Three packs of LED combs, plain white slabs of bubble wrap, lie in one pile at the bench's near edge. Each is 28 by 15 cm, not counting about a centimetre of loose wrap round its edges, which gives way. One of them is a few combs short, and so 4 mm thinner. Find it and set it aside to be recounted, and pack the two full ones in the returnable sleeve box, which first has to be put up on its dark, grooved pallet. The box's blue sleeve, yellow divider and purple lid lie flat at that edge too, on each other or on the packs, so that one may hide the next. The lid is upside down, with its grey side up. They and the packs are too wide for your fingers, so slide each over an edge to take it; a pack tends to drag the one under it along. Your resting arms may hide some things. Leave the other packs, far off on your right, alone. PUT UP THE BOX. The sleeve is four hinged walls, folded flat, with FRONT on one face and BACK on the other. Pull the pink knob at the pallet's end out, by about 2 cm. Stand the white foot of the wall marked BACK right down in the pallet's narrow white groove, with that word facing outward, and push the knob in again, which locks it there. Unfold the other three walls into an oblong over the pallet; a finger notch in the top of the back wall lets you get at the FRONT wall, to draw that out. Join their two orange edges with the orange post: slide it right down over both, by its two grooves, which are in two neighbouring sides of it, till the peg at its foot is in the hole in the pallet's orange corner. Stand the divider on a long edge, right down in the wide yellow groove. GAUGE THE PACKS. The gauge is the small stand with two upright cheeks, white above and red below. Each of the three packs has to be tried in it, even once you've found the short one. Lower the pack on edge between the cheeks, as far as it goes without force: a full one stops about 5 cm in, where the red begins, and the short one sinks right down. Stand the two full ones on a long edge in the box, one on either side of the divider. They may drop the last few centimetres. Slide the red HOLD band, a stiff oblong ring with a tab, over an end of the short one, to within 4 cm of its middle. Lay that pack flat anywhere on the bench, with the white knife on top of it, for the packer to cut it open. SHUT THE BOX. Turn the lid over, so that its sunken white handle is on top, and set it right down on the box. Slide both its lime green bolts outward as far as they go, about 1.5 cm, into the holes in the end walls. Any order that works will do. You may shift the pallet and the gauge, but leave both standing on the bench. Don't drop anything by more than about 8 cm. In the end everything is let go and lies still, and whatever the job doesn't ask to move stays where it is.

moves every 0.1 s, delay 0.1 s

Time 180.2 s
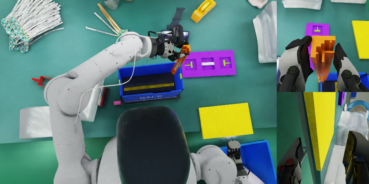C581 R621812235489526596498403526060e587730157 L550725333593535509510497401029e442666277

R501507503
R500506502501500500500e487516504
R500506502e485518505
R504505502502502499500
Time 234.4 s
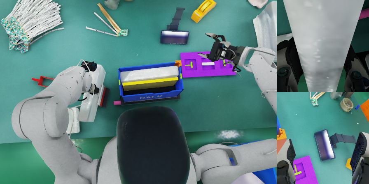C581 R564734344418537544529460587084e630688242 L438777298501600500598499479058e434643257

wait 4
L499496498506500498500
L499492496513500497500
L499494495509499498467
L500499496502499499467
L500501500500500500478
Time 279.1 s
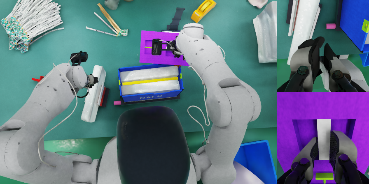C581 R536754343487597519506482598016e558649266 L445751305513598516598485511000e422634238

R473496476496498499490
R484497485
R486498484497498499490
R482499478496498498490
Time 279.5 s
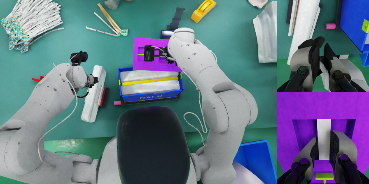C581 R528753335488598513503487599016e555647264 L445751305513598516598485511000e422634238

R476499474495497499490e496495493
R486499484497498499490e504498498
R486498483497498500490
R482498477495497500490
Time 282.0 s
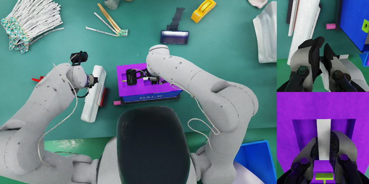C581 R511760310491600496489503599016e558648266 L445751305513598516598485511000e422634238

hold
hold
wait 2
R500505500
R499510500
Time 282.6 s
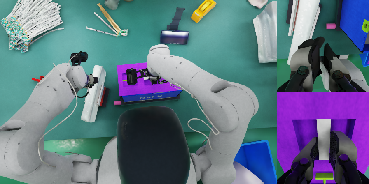C581 R511760311491600496489503599016e557648266 L445751305513598516598485511000e422634238

R500512499
R500512499
R501511499
R501510499
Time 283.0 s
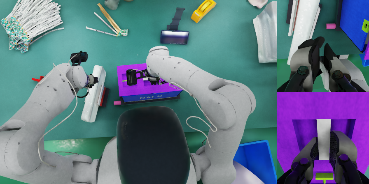C581 R511764311491599496490503599016e557650268 L445751305513598516598485511000e422634238

R501506499
R500505499
R500506500
R501507499
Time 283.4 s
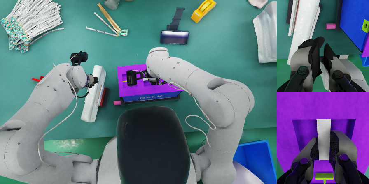C581 R511766311491599496490503599016e556651269 L445751305513598516598485511000e422634238

R501506499
R501506499
R500507499
R500505499
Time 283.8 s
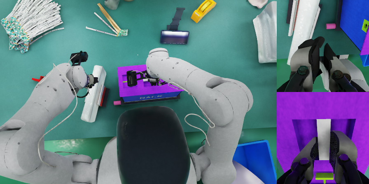C581 R511768311491600496490503599016e556652270 L445751305513598516598485511000e422634238

R500503499
R500503499
R500503499
R500503499
R500503499
R500503499
R500503499
R500503499
R500503499
R500503499
R500503499
R500503499
R500501499500500500519
R500500499500500500519
R501500499500500500516
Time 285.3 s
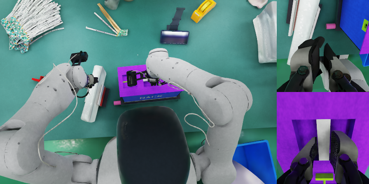C581 R511769311491600496490503599031e556652270 L445751305513598516598485511000e422634238

hold
R501485499500502500500
R502470500500504500500
R502475502500503501500
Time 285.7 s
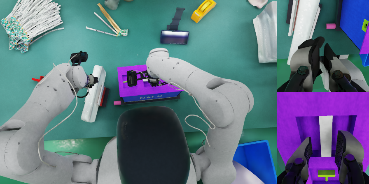C581 R512763310491600496493503600034e557650268 L445751305513598516598485511000e422634238

R504490502500509502494
R507499501500516502494
R511501500500519501492
R511501500499519501495
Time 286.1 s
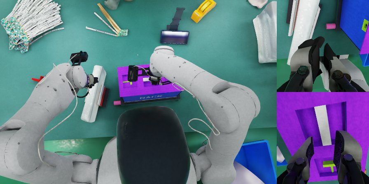C581 R513761311487599498512503599027e559647265 L445751305513598516598485511000e422634238

R511501500499518501492
R511501501500518502494
R511500500499519502492
R510500500499519502495
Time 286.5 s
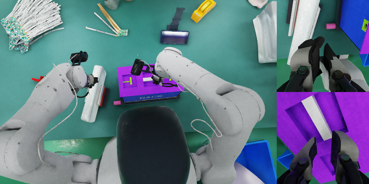C581 R517761312484599501539505592018e561646263 L445751305513598516598485511000e422634238

R510500500499519501493
R510501499499519501495
R510501500499518501494
R510500500499518502500
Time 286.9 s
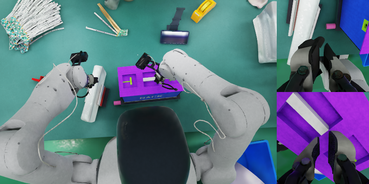C581 R520761312484599505562507578009e563645262 L445751305513598516598485511000e423634239

R508500500499516502500 L515503501
R507500500500513501500 L529506502
R506500500500512501500 L536508501
R504500499499508501500e508500500 L525506501
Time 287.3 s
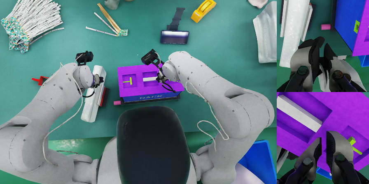C581 R523761313483598508577508563006e565644261 L455753306513598516598485511000e426635241

R504500500499507501495 L525506502
R504500499499510501495 L531507503
R505501499499512501500 L537508502
R504500500500508501500 L525506501
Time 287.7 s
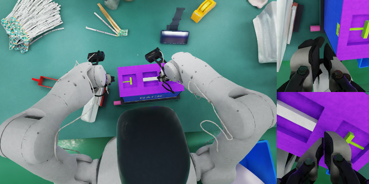C581 R525761313483598509585510552000e567644260 L466756307513598516598485511000e432636246

R504500500500507501500 L525506502
R505500500499510501500 L531508503
R506500500499512501500 L537509502
R505500500499508501500 L525506501
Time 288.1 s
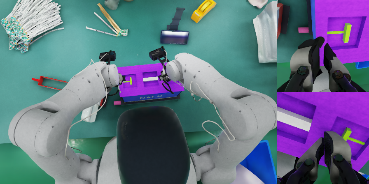C581 R527761313483598511591511539000e568643260 L478758308513598516598485511000e438638251

R504500499499506501500 L522505501
R504500499499507500500 L521505502
R504500500500507500500 L522505501
R503500500500506501500 L517504501
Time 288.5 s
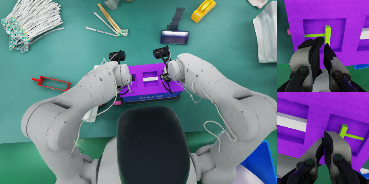C581 R528761314484598512594512531000e569643259 L486760309513598515598485511000e443640254

R502500499500504501500 L514504501
R502500500500503500500 L511503501
R502500500499503500500 L509502501
L508502501
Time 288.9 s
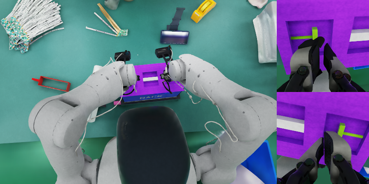C581 R529761313484598512596513526000e569643259 L491761309513598515598485511000e446641256

R501500500500502500500 L506502501
R503500500500507501500 L504501501
R505500499499511501500
R507500500499512501500
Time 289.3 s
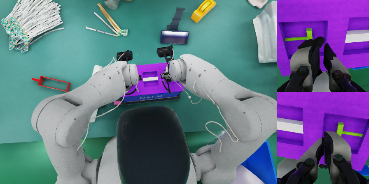C581 R530761314484598513598513517000e570643258 L492761309513598516598485511000e447642256

R504500500499508501500
R502500500500503500500
hold
hold
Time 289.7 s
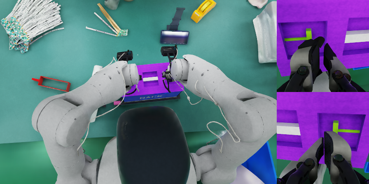C581 R531761314485598514598514510000e571643258 L492762309513598516598485511000e448642257

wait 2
R500504499 L499505500
R500509499 L499509500
R500513499 L499512499
R499513499 L498513499
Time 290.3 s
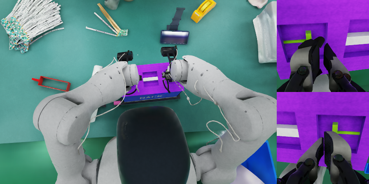C581 R531763314485598515599514510000e570644260 L492764310513598516598485511000e448643258

R499513499 L498513499
R499512499 L498513499
R503508500 L495508499
R506503500 L491503499
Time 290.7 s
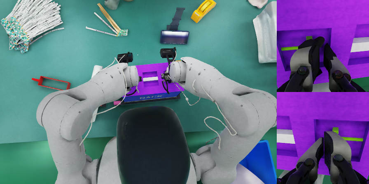C581 R531767314485598515599514510000e570645262 L492768309513598516598485510000e448645260

R508501500 L488500499
R509501500 L488499500
R509500500 L488500500
R509500500 L488500499
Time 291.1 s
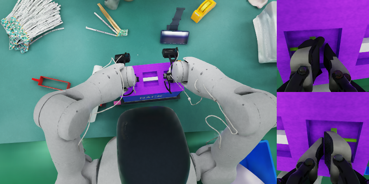C581 R534768314485598515599514510000e571645262 L488769309514598516598485510000e447645260

R509500500 L491500499
R509501500 L495500499
R506501500 L501499500
R505501500 L505497500
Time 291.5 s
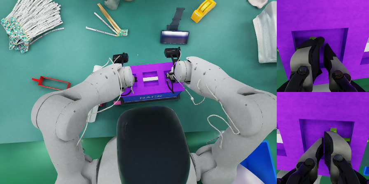C581 R536767314484598515598515511000e572645261 L487769309514598516598485511000e446644259

R501500499 L504485500
R497499499 L502475501
R495499499 L500473504
R495499500 L500484502
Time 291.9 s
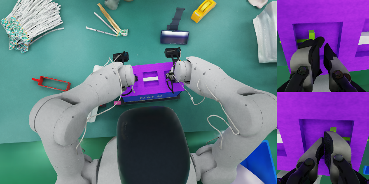C581 R536767314485598514599514510000e572645261 L487763309513598515598486511000e446642257

R498493501 L501493502
R500488500 L501498500
R500486502
R499489502
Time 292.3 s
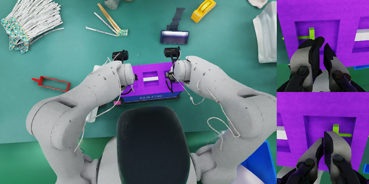C581 R535764314485598514599513510000e572644259 L487760309513598515598485511000e445641255

R499491501
R499492501
R500493501
R500493501
